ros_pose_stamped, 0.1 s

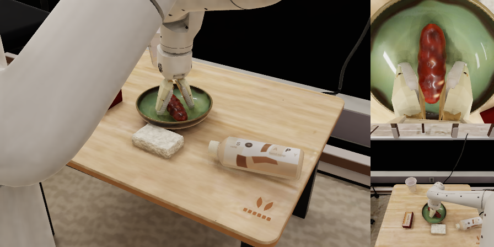R 527 -31 31, 0 0 -100, -77 64 0, 70. Camera -269 -516 595, 72 41 -55, 49 -87 0
pose: {position: {x: 0.5275, y: -0.0307, z: 0.0315}, orientation: {x: -0.422, y: 0.906, z: -0.001, w: 0.001}}
gripper: {position: 0.0704}

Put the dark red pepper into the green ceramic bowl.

pose: {position: {x: 0.5280, y: -0.0310, z: 0.0337}, orientation: {x: -0.422, y: 0.907, z: -0.001, w: 0.002}}
gripper: {position: 0.0721}
